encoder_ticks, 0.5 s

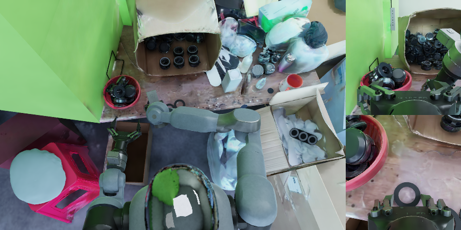R joints 0 78 -59 83 112 -21 65, 540 91 10, 49 12 -86, 23 -97 0, 57. L joints 98 -80 -34 -129 -9 13 7, 421 198 156, 96 -17 -24, -18 -98 0, 103. Camera 33 9 1257, 33 -1 -94, -7 -100 -1
2044,2938,1375,2992,3320,1811,2793,57,3161,1133,1660,582,1950,2200,2129,103

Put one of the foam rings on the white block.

2093,2896,1373,3054,3378,1807,2821,16,3161,1133,1660,582,1950,2200,2129,103
